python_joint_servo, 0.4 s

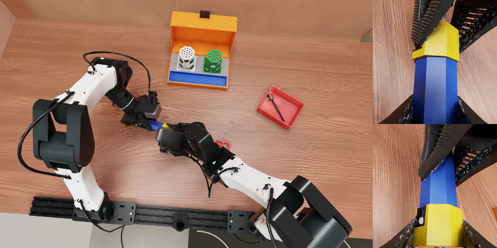R joints 47 90 33 25 -9 -40, 268 61 93, 48 71 -52, 85 -21 49, 37. L joints -4 118 83 -80 40 103, 285 119 90, -35 -61 -71, -94 24 26, 32. Camera 56 -8 814, 32 2 -95, 7 -100 1
right.servo_j([0.813, 1.568, 0.585, 0.430, -0.156, -0.702])
right.gripper.move(0.037)
left.servo_j([-0.073, 2.057, 1.453, -1.397, 0.694, 1.790])
left.gripper.move(0.032)

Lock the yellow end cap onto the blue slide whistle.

right.servo_j([0.796, 1.592, 0.627, 0.393, -0.188, -0.664])
right.gripper.move(0.033)
left.servo_j([-0.076, 2.057, 1.454, -1.402, 0.713, 1.791])
left.gripper.move(0.000)
